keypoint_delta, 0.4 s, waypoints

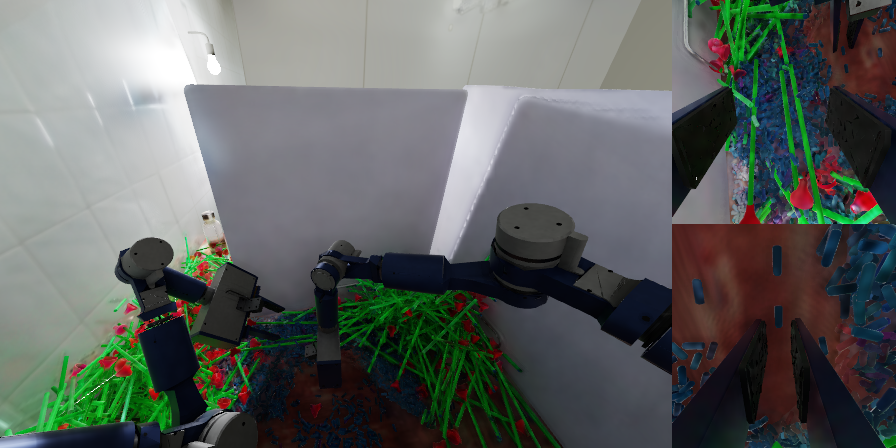R -17 584 310, 2 100 0, -5 0 100, 15. L -152 479 370, 63 75 22, 0 28 -96, 59. Base. Camera 596, 0 49 87, 100 1 0

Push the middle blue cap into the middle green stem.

R499500497501500512502500482 L500500500500501496500499504 B500500500
